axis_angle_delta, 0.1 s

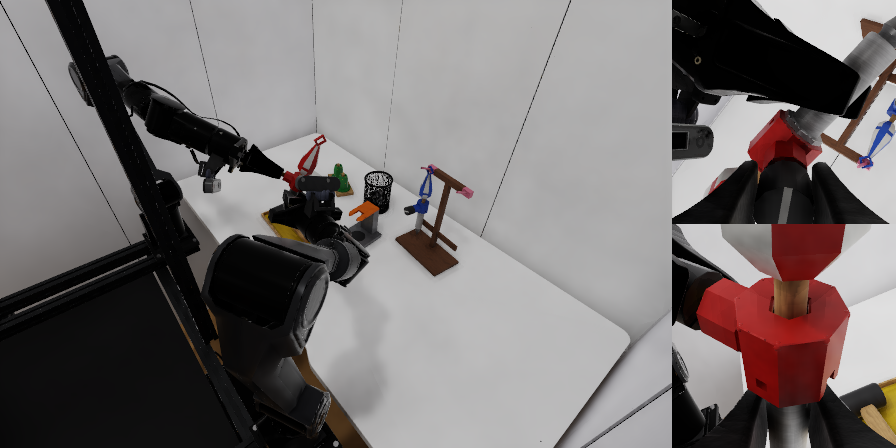R 197 -8 262, 16 98 -8, 93 -17 -32, 18. L 177 13 316, 61 -67 -43, 41 73 -55, 22. Camera -83 -512 696, 46 59 -67, 79 -61 0

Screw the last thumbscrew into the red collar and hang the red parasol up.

right position: 0.0 0.0 0.0; gripper: 0.0
left position: 0.1 0.0 -0.3; rotation: 0.61 -0.70 -0.38 35.1; gripper: 0.0
